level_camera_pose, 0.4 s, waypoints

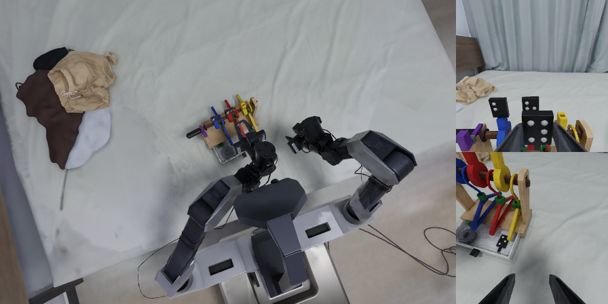R 238 1126 237, -36 84 40, 74 0 67, 37. L 44 1036 249, -42 34 84, 89 0 45, 29. Camera 1302, 0 99 15, 100 0 0
R559781309464584540574500567037 L511759312458534584589500545029

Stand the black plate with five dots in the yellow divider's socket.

R559781309464584540575500567037 L513758322458535584589500545000
